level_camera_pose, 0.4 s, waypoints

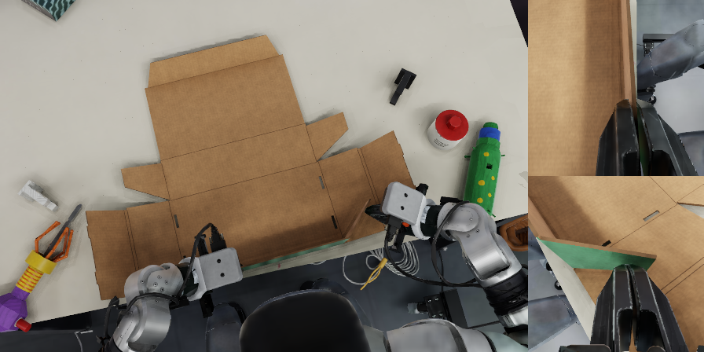R 180 865 185, -70 66 27, 35 -1 94, 0. L -43 867 90, 68 70 21, 26 3 -96, 2. Camera 933, 0 96 27, 100 0 0
R545716296430566527535499594000 L489717273568570521526503404002

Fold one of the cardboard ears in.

R531717297430567525534501594000 L489717273568570521526503404000
